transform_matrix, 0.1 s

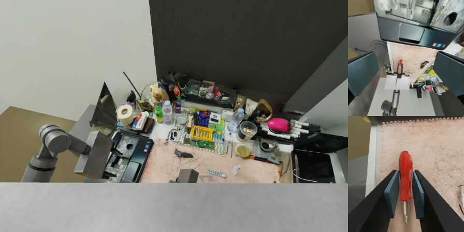R 232 11 36, 19 55 -82, 95 -32 0, 18. L 291 242 192, -3 -41 -91, 100 -9 1, 82. Base. Camera 72 1 875, 56 0 -83, 0 -100 1
right matrix: 0.262 0.947 0.185 0.232 0.772 -0.321 0.548 0.011 0.578 -0.001 -0.816 0.036; gripper: 0.018
left matrix: 0.084 0.996 -0.032 0.291 0.909 -0.090 -0.407 0.242 -0.409 0.005 -0.913 0.192; gripper: 0.082
base: 0.000 0.000 0.000

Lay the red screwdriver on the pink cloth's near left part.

right matrix: 0.264 0.947 0.185 0.230 0.774 -0.322 0.545 0.008 0.576 0.000 -0.818 0.023; gripper: 0.014
left matrix: 0.085 0.996 -0.031 0.291 0.909 -0.090 -0.408 0.242 -0.409 0.007 -0.913 0.191
